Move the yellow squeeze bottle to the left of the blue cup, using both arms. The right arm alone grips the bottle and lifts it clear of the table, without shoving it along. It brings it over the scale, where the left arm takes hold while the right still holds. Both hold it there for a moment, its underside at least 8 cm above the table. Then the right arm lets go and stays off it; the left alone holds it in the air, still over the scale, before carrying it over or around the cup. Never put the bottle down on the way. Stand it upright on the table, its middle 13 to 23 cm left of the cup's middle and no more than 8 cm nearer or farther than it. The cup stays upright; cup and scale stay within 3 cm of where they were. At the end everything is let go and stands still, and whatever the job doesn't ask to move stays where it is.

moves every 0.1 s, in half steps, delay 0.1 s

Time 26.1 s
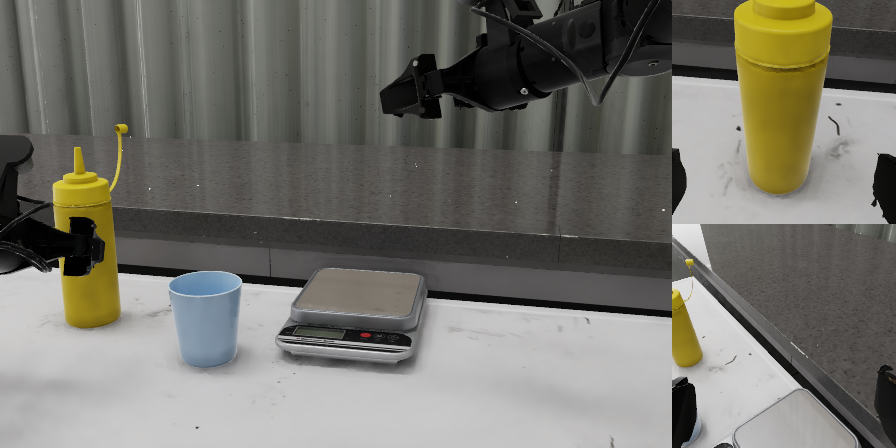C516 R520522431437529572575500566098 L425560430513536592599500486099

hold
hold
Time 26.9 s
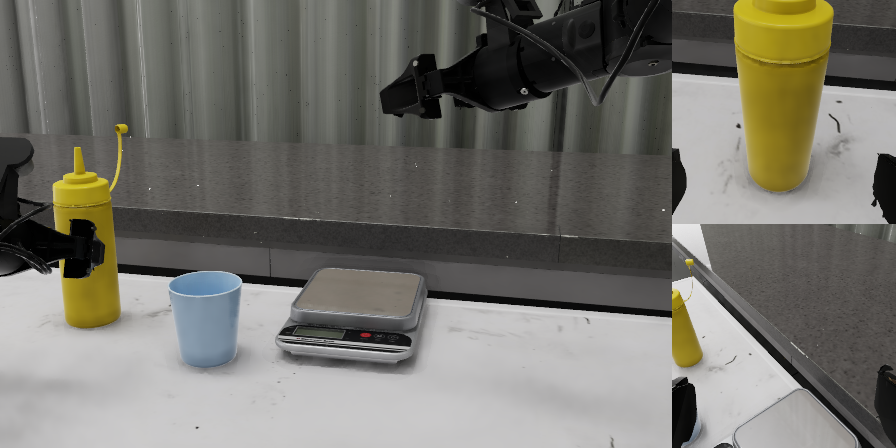C516 R520522431437529572575500566098 L425560430513536592599500486099

hold
hold
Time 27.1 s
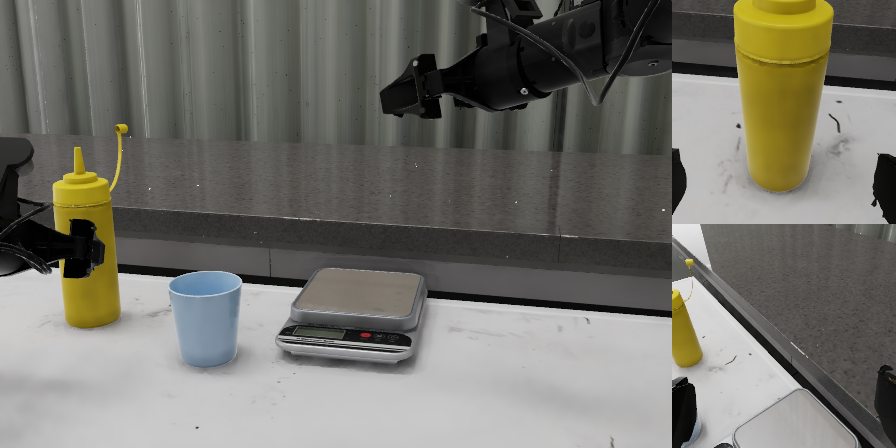C516 R520522431437529572575500566098 L425560430513536592599500486099

hold
hold
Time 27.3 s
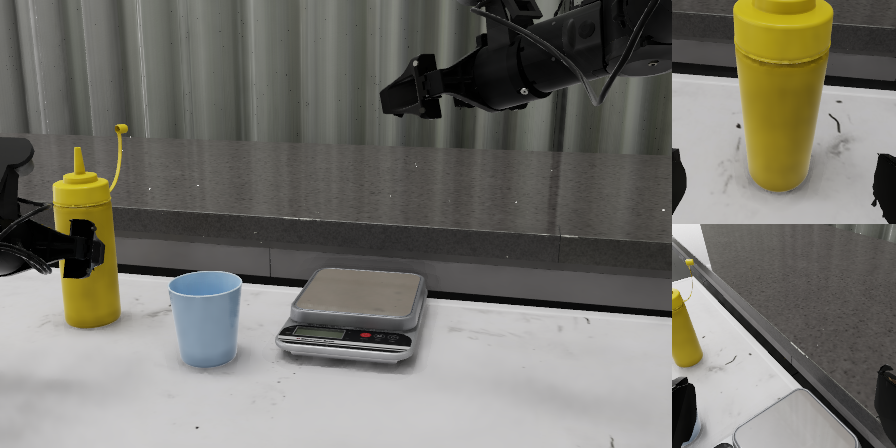C516 R520522431437529572575500566098 L425560430513536592599500486099

done
